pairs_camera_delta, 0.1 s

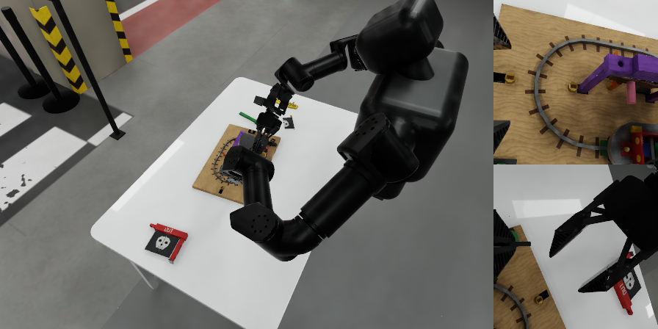R 37 -47 1188, -39 92 4, -75 -34 57, 4. L -63 44 1188, -17 18 97, 93 36 10, 61. Camera 1082, 0 -63 -78

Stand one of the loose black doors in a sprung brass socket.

R: position x=-26 y=+6 z=+6 rotation rx=+7.5 ry=-4.1 rz=-4.9 grip=-4 | L: position x=+0 y=+0 z=+0 rotation rx=-0.1 ry=-0.1 rz=-0.1 grip=+1
